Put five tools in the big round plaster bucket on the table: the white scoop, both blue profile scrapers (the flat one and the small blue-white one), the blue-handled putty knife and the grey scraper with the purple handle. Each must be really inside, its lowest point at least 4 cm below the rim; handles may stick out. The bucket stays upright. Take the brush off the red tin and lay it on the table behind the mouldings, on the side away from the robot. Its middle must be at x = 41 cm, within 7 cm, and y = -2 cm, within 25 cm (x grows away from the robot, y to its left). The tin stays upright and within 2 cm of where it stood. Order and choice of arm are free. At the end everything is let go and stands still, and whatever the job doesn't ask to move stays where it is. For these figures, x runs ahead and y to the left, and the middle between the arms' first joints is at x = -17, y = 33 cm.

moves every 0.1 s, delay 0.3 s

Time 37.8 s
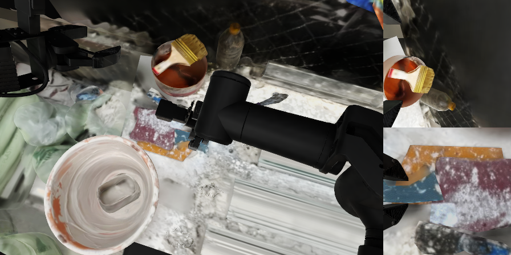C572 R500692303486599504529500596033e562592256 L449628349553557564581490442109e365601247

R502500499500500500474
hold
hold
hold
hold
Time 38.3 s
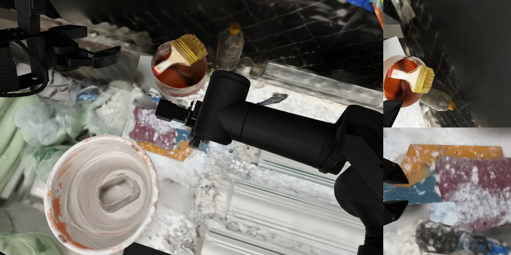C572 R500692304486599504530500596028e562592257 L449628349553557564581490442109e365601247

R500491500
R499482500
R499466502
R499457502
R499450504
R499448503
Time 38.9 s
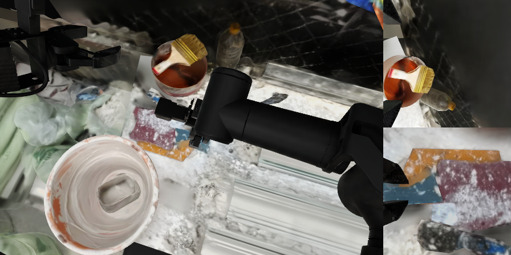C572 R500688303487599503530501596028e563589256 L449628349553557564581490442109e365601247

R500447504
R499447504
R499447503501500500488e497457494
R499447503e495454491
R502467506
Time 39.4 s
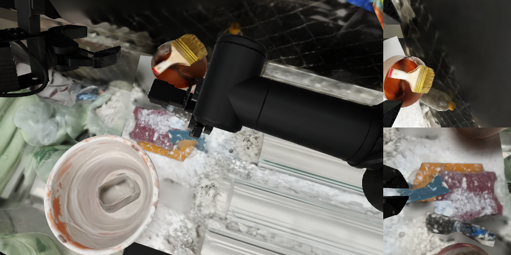C572 R500664303486599503530501596007e564576256 L449628349553557564581490442109e365601247

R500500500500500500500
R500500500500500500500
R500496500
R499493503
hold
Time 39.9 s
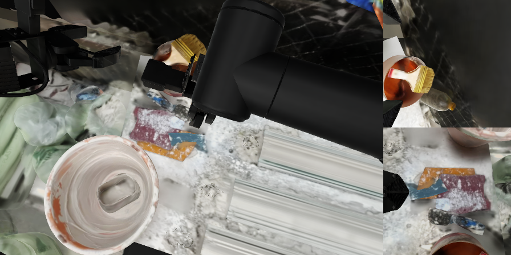C572 R500650303486599503530501595000e563563254 L449628349553557564581490442109e365601247

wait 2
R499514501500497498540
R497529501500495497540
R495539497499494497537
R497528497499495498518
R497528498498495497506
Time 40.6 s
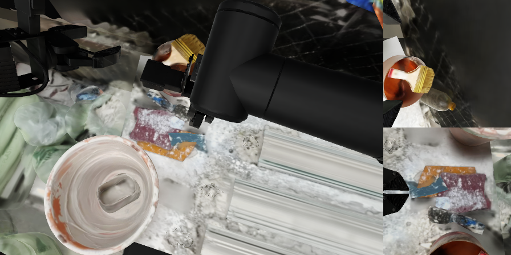C572 R500652304488599504527499596016e562564254 L449628349553557564581490442109e365601247

R496532500499494497500
R496538497499494496500
R498528497499496497500
R497523498499496498500
R497520500499496498500
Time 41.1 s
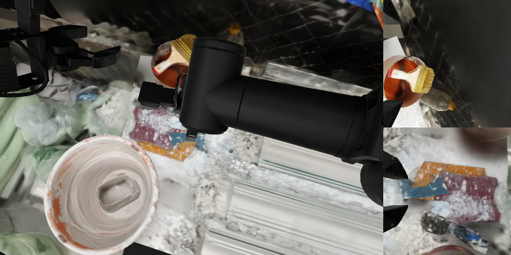C572 R498666304492600502518499598043e558570257 L449628349553557564581490442109e365601247

R497520498499497498500
R498516499500498499500e498518502
R498513500500498499500e500518501
R497512497
R497510498499498500500
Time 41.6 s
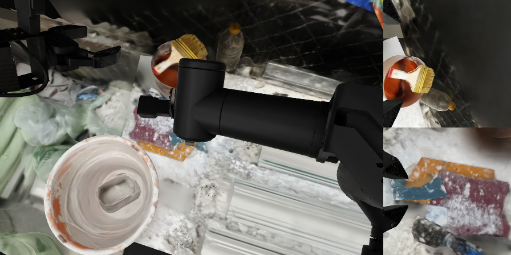C572 R497678304497600501511499599043e553575259 L449628349553557564581490442109e365601247

R498508499
R499508499
R499508499500499499500
R499506500e500512500
R498503500e501511500
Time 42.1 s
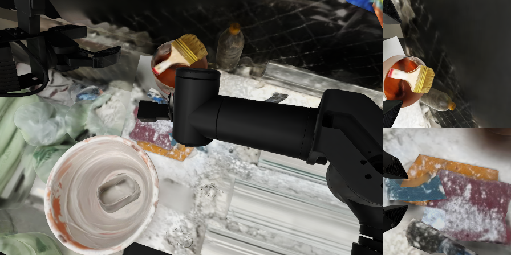C572 R497683304498600500508500600043e552581259 L449628349553557564581490442109e365601247

R497502497
R499501498
hold
hold
hold
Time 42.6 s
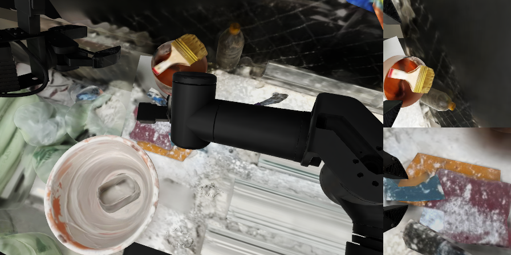C572 R496685304499600501508500600043e552584259 L449628349553557564581490442109e365601247

hold
R502506499
R503511498500499500500
R503513497
R502508498
R501507499
R500507500e502513499
R500509500e502515499
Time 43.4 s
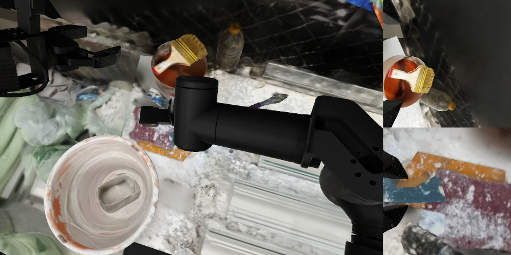C572 R497688303498600500507500600043e553586259 L449628349553557564581490442109e365601247

R498509497
R499506499
R499504500
R499504500
R499503500500499500493
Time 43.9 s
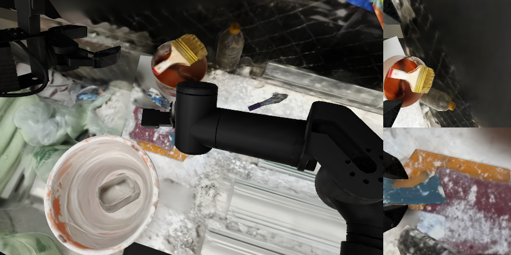C572 R497692303499600500507500600043e553590259 L449628349553557564581490442109e365601247

R500501500500499500493e502506499
R500500500500500500486e502505499
R499501497499501501486
R499501498500500500486
R500502500500499500486
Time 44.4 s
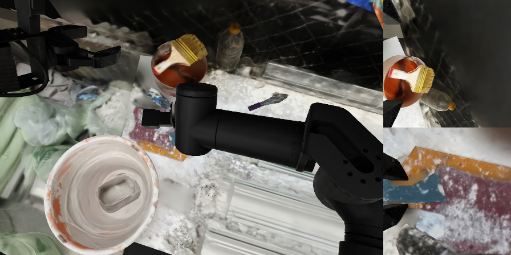C572 R498693304499600501506499600037e553592259 L449628349553557564581490442109e365601247

R500502500500500500486
R500502500500500500493
R501502499500500500493
R501502499500500500493
hold
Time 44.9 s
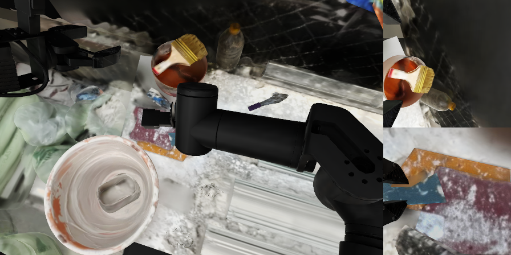C572 R497693303498600501507500600028e554592259 L449628349553557564581490442109e365601247

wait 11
R501499499500500500506
R501496499
R501496499
R500497501
hold
hold
